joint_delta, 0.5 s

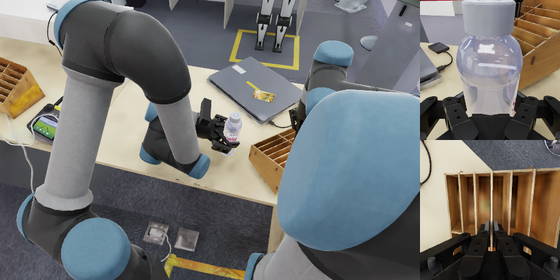R joints -185 -91 122 -121 -90 45, 440 -155 139, 0 0 -100, -76 -65 0, 4. L joints -198 -50 132 -217 -143 38, 461 33 68, 16 -89 -42, -98 -18 0, 41. Camera -120 -5 753, 62 14 -77, 22 -98 0

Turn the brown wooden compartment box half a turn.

R493507526466500692496 L501501501502501501461
